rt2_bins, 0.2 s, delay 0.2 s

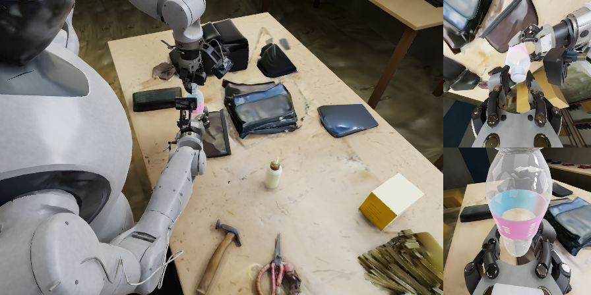R 338 310 128, 37 92 -10, 93 -37 0, 69. L 335 302 245, 0 0 -100, -72 -69 0, 31. Camera 173 -413 831, 22 59 -78, 94 -34 0

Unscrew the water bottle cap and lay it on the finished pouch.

0 128 128 128 128 128 128 150 128 128 128 128 128 179 221
